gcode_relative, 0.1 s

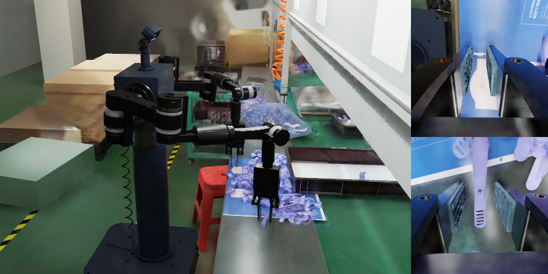R 574 -331 18, 0 0 -100, 98 -19 0, 33. L 425 160 16, -1 0 -100, 100 8 -1, 15. Base. Camera 533 -1770 856, -12 93 -34, 99 13 0

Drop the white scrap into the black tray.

T1 G91 G1 X0.4 Y-0.2 Z-0.7 A-0.1 B0.1 C-0.1 S28.9
T2 G91 G1 X0.0 Y0.0 Z0.0 A0.0 B0.0 C0.0 S11.5
